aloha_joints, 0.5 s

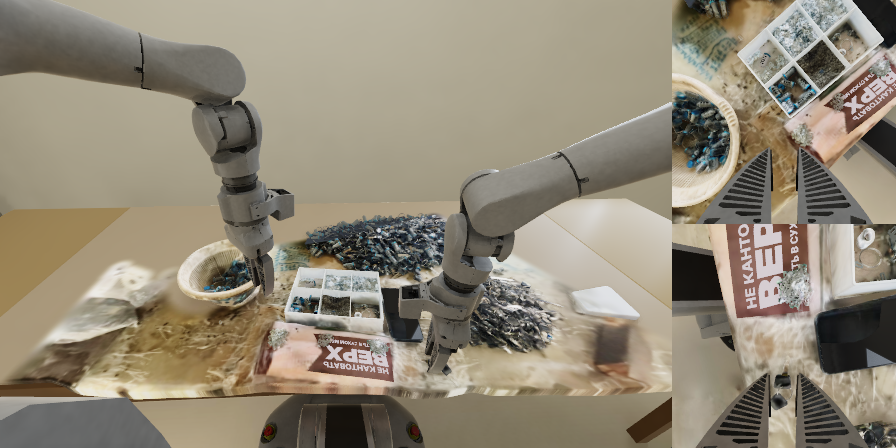R joints 24 -46 -135 -126 75 -57 7, 109 -191 19, 0 0 -100, 99 -16 0, 34. L joints -33 42 123 -101 -126 73 17, 195 183 161, 0 0 -100, -71 -70 0, 32. Base. Camera -230 25 598, 84 0 -55, 0 -100 0
[-0.576, 0.729, 2.145, -1.760, -2.197, 1.267, 0.298, 0.27, 0.427, -0.805, -2.353, -2.195, 1.301, -1.000, 0.115, 0.28, 0.000, 0.000, 0.000]

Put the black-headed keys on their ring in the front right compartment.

[-0.576, 0.729, 2.145, -1.760, -2.197, 1.267, 0.298, 0.28, 0.418, -0.803, -2.353, -2.195, 1.305, -0.998, 0.096, 0.17, 0.000, 0.000, 0.000]
